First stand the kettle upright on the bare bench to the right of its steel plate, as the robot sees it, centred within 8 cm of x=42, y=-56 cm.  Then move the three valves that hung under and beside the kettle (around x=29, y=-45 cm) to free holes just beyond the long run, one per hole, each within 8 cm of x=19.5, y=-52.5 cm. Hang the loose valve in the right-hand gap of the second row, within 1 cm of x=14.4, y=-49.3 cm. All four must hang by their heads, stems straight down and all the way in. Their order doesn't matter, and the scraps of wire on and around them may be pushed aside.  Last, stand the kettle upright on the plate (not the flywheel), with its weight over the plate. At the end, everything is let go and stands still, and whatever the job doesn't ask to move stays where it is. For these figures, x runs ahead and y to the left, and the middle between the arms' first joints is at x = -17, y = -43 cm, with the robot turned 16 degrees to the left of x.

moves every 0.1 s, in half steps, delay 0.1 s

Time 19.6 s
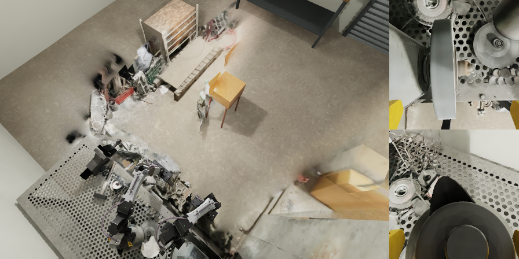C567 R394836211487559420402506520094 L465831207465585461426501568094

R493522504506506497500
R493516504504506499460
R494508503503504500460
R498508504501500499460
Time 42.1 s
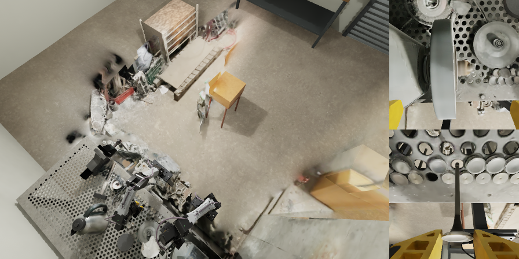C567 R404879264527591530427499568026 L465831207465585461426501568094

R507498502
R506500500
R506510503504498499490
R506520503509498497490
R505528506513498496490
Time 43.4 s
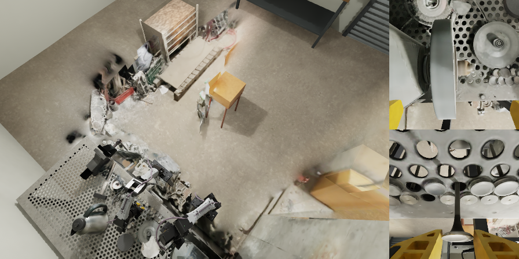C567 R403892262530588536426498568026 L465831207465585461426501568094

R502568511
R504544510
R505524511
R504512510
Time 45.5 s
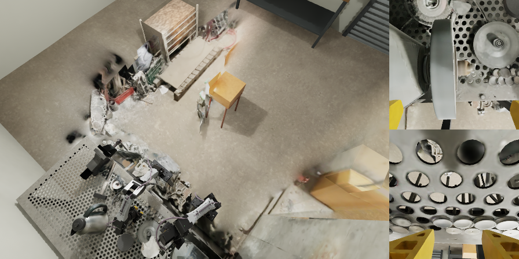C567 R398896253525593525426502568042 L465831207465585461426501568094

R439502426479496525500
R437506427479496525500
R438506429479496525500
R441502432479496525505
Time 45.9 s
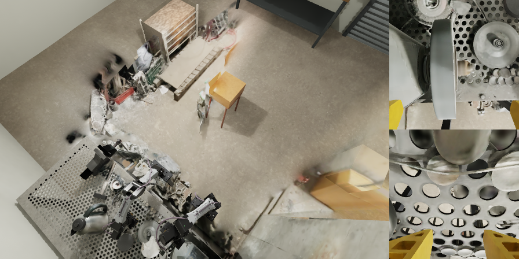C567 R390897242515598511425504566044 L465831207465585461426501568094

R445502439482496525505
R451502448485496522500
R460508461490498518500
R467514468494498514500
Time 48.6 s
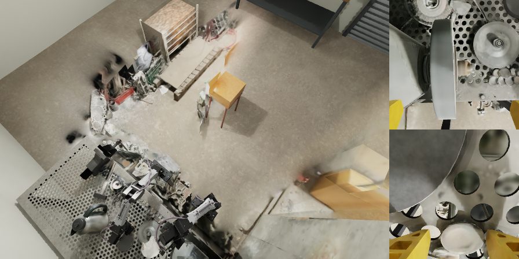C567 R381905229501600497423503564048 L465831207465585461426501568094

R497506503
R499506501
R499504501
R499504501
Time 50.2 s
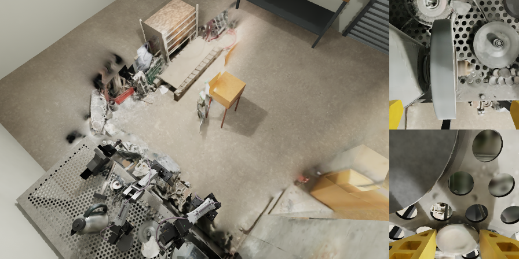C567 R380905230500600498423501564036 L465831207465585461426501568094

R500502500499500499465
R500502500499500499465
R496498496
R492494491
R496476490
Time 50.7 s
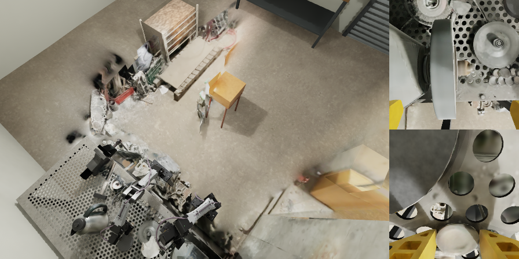C567 R380905230500600499423501564036 L465831207465585461426501568094

R499458487493500501490
R502422490487502504490
R503386492483502508490
R504350493477502511490
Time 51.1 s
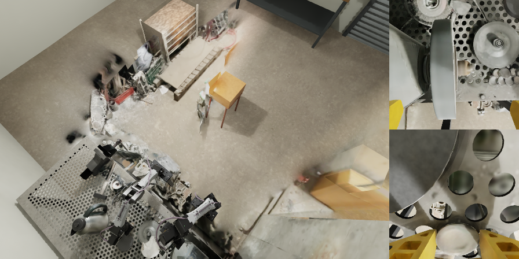C567 R380905230501600501423500563036 L465831207465585461426501568094

R503358489476502509490
R503340489471502510490
R507350493476500509490
R509350497477500508490
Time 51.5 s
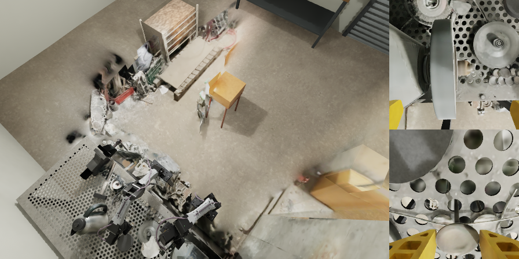C567 R381893231499600499423500563036 L465831207465585461426501568094

R510358507479502506490
R507368516479502506490
R504390543484502504490
R502410569489502502490
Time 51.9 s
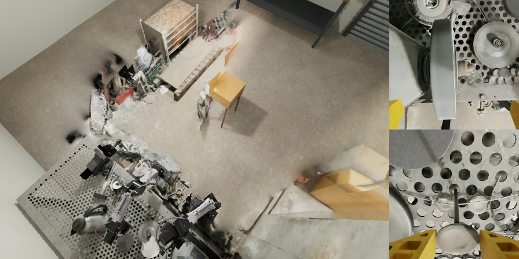C567 R381882233497600495423501563036 L465831207465585461426501568094

R503428574493502501490
R504442571491500503490
R508448570490498501490
R509448577487496501490
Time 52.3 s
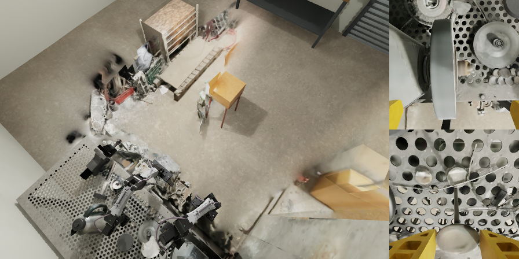C567 R380879246499600501424499565036 L465831207465585461426501568094

R506444547484496504490
R507446543484496504490
R509454541486496502490
R508456547487496501490
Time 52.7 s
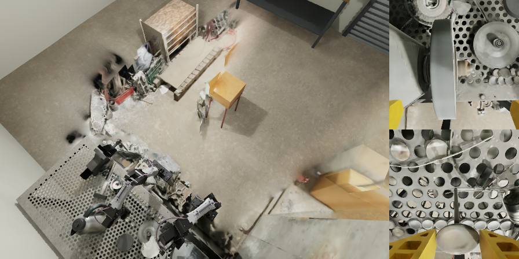C567 R380879257501600504424498565036 L465831207465585461426501568094

R504454540484498504490
R506454524483496505490
R507462513483496505490
R507470504483496505490
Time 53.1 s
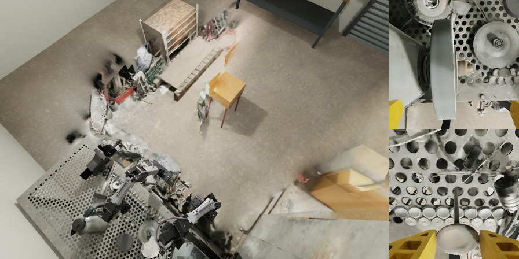C567 R379879265502600505424498565036 L465831207465585461426501568094

R507474504484498504490
R507472502483498505490
R506470500483498505490
R506470500483498505490
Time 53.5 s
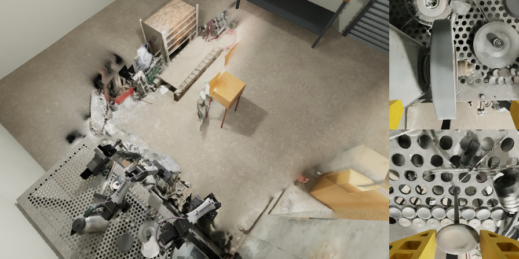C567 R379881267503600506424498565036 L465831207465585461426501568094

R506470500483498505490
R507466496484498507490
R507460493483500508490
R507456490481500507490
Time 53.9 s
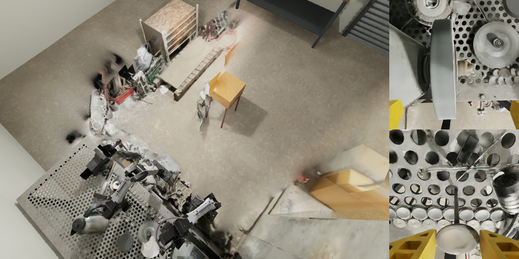C567 R379883269503600506424498565036 L465831207465585461426501568094

R507456490481500507490
R506456489481500507490
R506456489481500507490
R506460489484500507490
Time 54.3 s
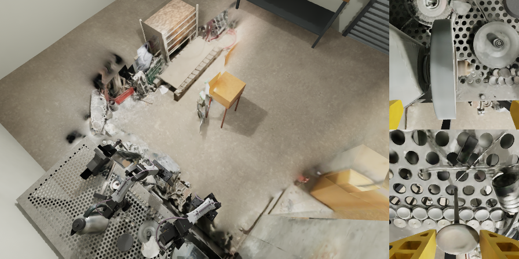C567 R379882269502600505424498565036 L465831207465585461426501568094

R506472492489500502490
R507488493494500500490
R507496493
R504498496
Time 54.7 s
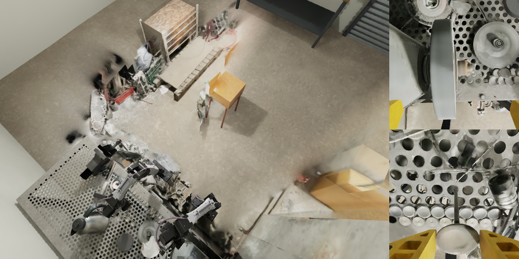C567 R379878268499600500424499565036 L465831207465585461426501568094

hold
hold
hold
hold
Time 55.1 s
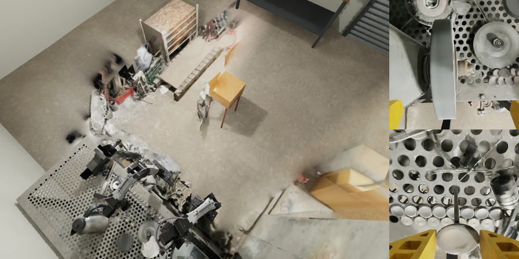C567 R379878268500600499424500565036 L465831207465585461426501568094

R504500499500498500490
R510498496501496499490
R509498497
R509498497
R507510496503496497490
R509520497506498495490
R510530499509498492490
R510540502513498490490
R510550502514496489490
R510552502514496489490
R510570502507498496490
R510590502501498501490
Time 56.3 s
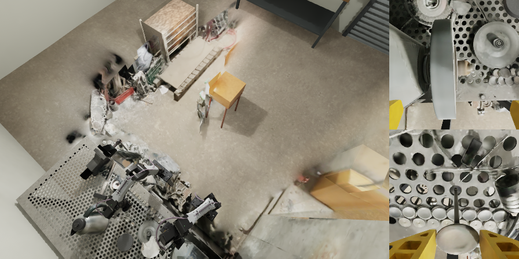C567 R379883268503600502424501565036 L465831207465585461426501568094

R514602509500498503490
R515598510498500504490
R511582509
R508570506
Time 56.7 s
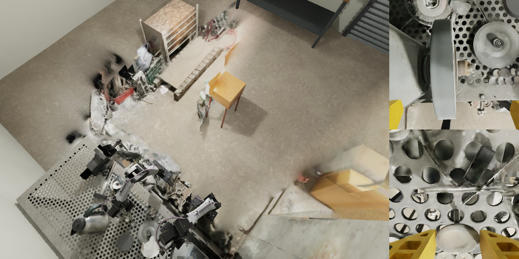C567 R380898268499600497424501565036 L465831207465585461426501568094

R507548502506498497490
R510538507509498495490
R508526506507498496490
R508522506506498497490
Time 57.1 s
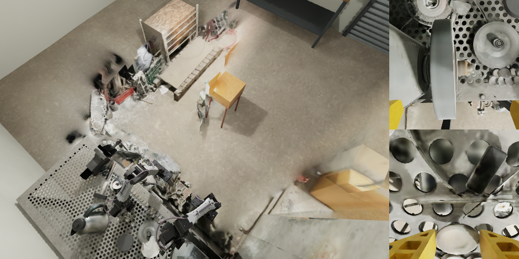C567 R380902267498600497424501565036 L465831207465585461426501568094

R508522506506498497514
R508522506507498496513
R507520504506498497511
R506514503
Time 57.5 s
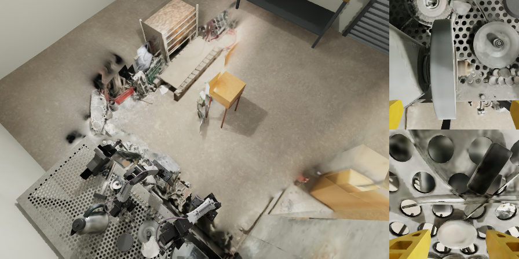C567 R380904268499600498424501565048 L465831207465585461426501568094

R504506502
hold
R500476494
R502450490
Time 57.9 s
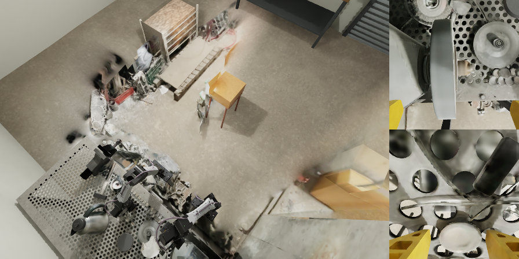C567 R381905268500600499423501564048 L465831207465585461426501568094

R503450456
R497454415491500505500
R497468409490500507500
R504484417496500504495
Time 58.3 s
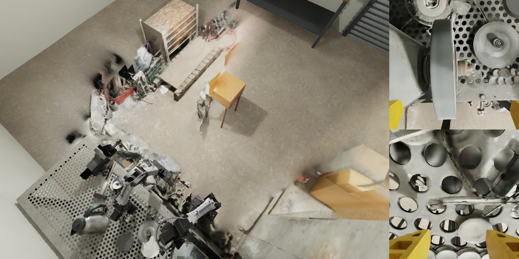C567 R383900261501600500421501562048 L465831207465585461426501568094

R505488418497502503495
R503486412
R504484411494502503500
R504484411494502503500
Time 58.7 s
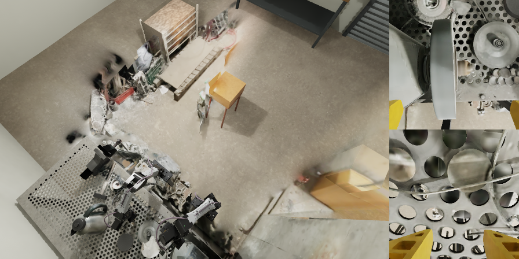C567 R385900249501600500420501560044 L465831207465585461426501568094

R505484415494502503500
R502486441496504501500
R499492452496504501495
R496498457496504501495
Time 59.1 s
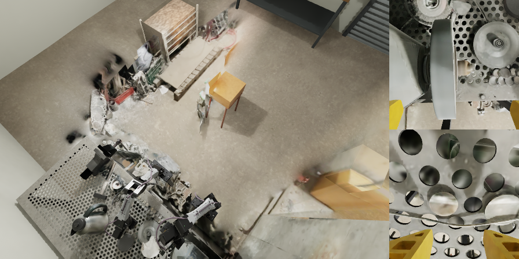C567 R387901238501600500419501559042 L465831207465585461426501568094

R499502455
R500498467
R498498477
R493500484
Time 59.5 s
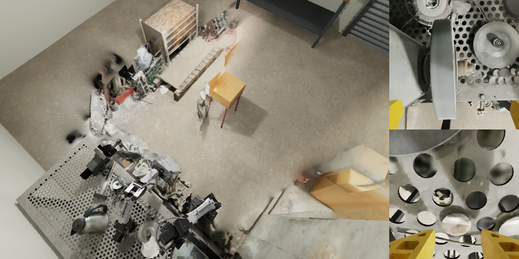C567 R388903234501600500419501559039 L465831207465585461426501568094

R493502487
R495506489
R495510489
R496514493
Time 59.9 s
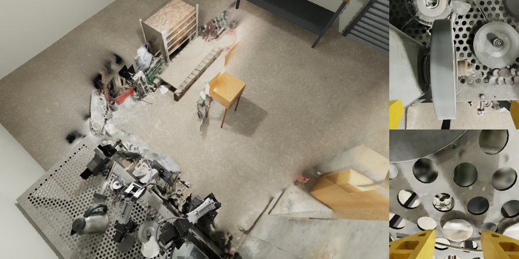C567 R387904233500600499420501559039 L465831207465585461426501568094

R499514496
R500510500
R500506503
R500506503
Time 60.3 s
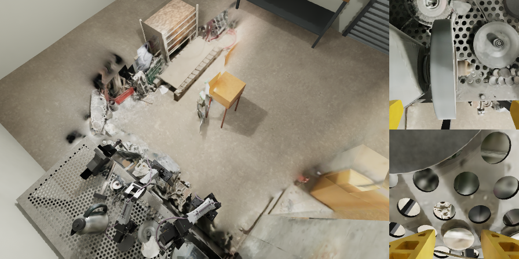C567 R387905232500600498420501560039 L465831207465585461426501568094

R501506501
R501506501
R501506501
R500506503
R500506503
R501506501
R500506503
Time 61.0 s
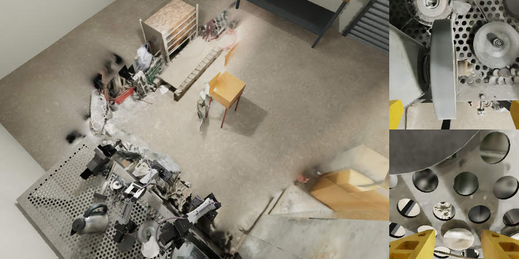C567 R387905232500600498420501560039 L465831207465585461426501568094

R500506503
R500506503
R500506503
R500506503500498500461
R500506503500500500461
R504500504501498499475
R504500504501498499475
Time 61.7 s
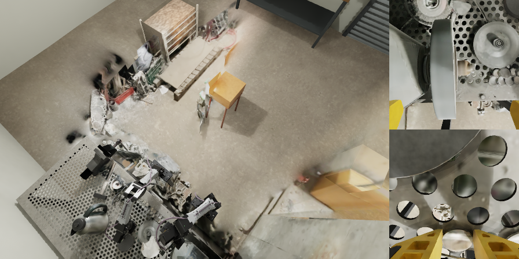C567 R387905232499600497420501560026 L465831207465585461426501568094

R504500504501498499475
R496496501501500499490
R490490498
R490478495
R488466490
R490432490496500501490
R495400489490500504490
R493364487484500507490
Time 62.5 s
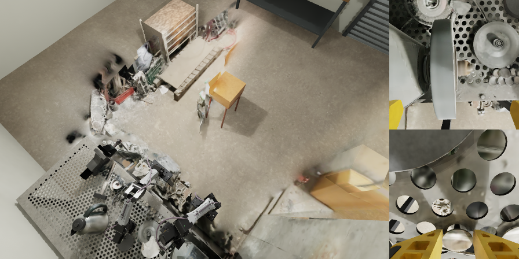C567 R387904233501600502420500560026 L465831207465585461426501568094

R493334484479498509490
R493348484479498509490
R495356489479498509490
R496370493481500509490
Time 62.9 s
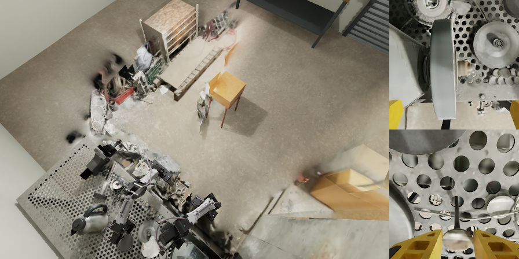C567 R387891233501600500420501560026 L465831207465585461426501568094

R499372499483500508490
R500366506483498508490
R498382513483504508490
R497402520484510507490
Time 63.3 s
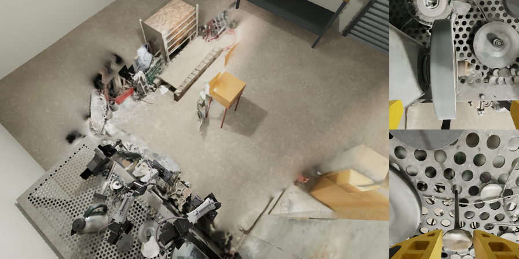C567 R387882233500600499420501560026 L465831207465585461426501568094

R500424541489524505490
R501438559490536504490
R502446575491546503490
R496448578490552504490
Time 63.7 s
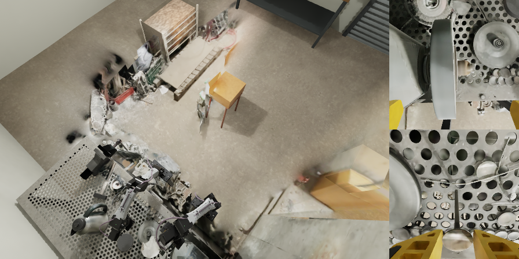C567 R391878240501600501426500568026 L465831207465585461426501568094

R491448552489540505490
R493452545489540505490
R496456542489538505490
R496458548491538505490
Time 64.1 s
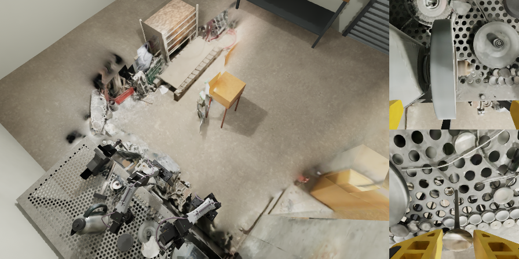C567 R392877249502600502441499581026 L465831207465585461426501568094

R492456535489536505490
R491458525489536505490
R491466520489526505490
R490472515489518505490
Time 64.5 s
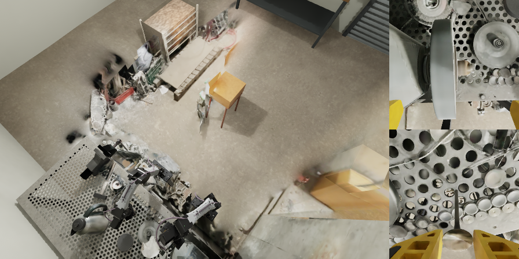C567 R393878255502600504455498589026 L465831207465585461426501568094

R491472511487510507490
R490472510487506507490
R490470510487504507490
R488472508487504507490
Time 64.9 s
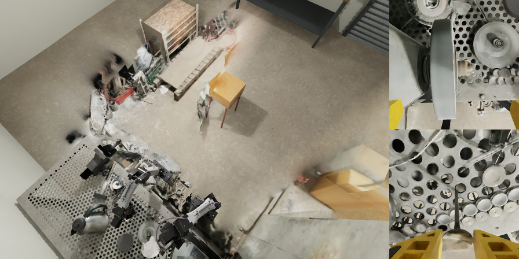C567 R393880256502600503459498591026 L465831207465585461426501568094

R488474508490504507490
R489472505491504505490
R489472505493504504490
R489472505493504504490
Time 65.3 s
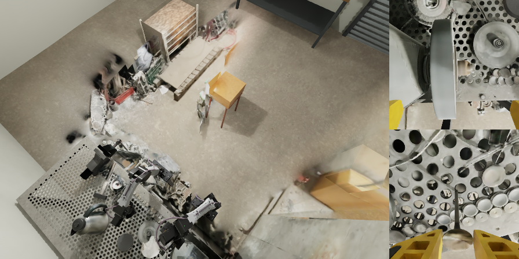C567 R393880257502600501459500591026 L465831207465585461426501568094

R489472505493504504490
R489472505494502505490
R490474504494502505490
R496476501494500505490
R496482501496500504490
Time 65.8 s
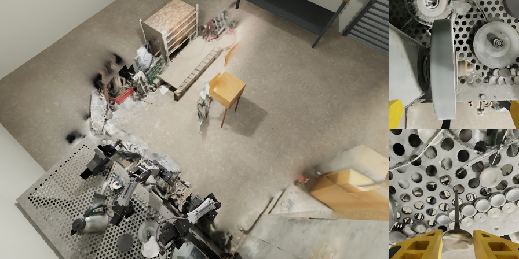C567 R392879257501600500461501592026 L465831207465585461426501568094

R497490500
R497496500
hold
hold
R497498497
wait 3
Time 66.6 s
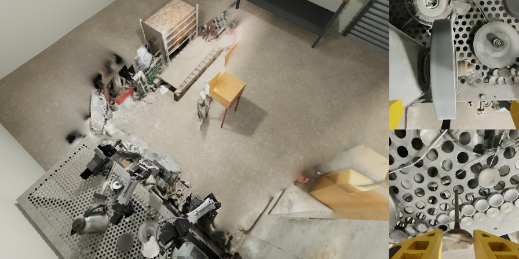C567 R392877258499600498461502592026 L465831207465585461426501568094

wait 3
R497506500501500499490
R494516503506502497490
R496528504509502495490
R498538504512502492490
R500548506514500492490
R501550504514500492490
R503562506507500496490
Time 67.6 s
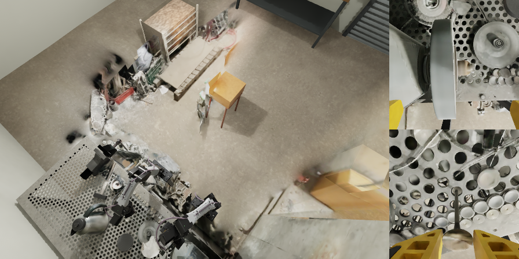C567 R391881258501600502461499592026 L465831207465585461426501568094

R504574507501500499490
R512594516497498500490
R518602519496498501490
R518578516496498501490
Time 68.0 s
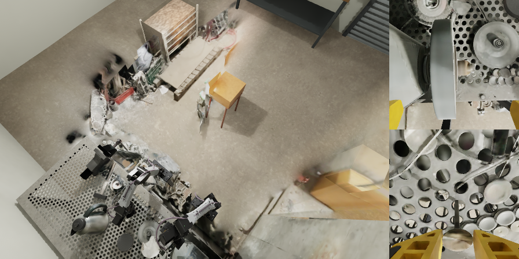C567 R391892257500600500461500592026 L465831207465585461426501568094

R515562513
R511558509
R511546512
R511536512506498495490
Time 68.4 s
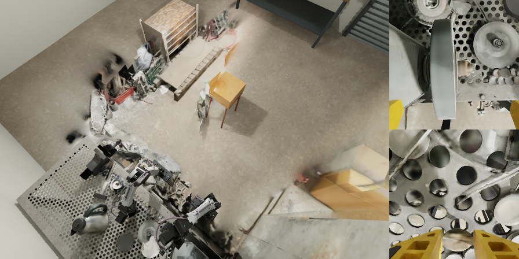C567 R391900257497600496461503592026 L465831207465585461426501568094

R511530512506498495490
R511528512506498495490
R511528512506498495514
R512528510506498495513
R512524513504498496511
